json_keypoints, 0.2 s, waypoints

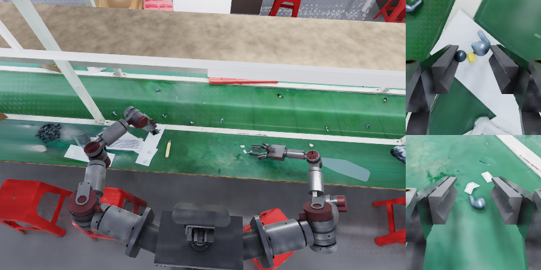R 527 -279 46, 29 80 -53, 94 -35 -1, 39. L 628 337 56, 29 -18 -94, -87 -45 -19, 34. Camera -141 -7 1375, 49 3 -87, 7 -100 1
{"right": {"points": [491.7, -375.2, 109.8, 499.2, -269.2, 46.9, 554.1, -289.7, 46.1]}, "left": {"points": [592.8, 358.3, 168.4, 604.3, 324.6, 50.6, 651.8, 349.0, 60.9]}}

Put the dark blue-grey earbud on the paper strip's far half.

{"right": {"points": [492.8, -378.4, 108.7, 499.8, -272.1, 45.8, 555.9, -293.2, 44.9]}, "left": {"points": [600.4, 369.9, 159.5, 614.4, 340.0, 41.7, 655.0, 362.8, 50.2]}}
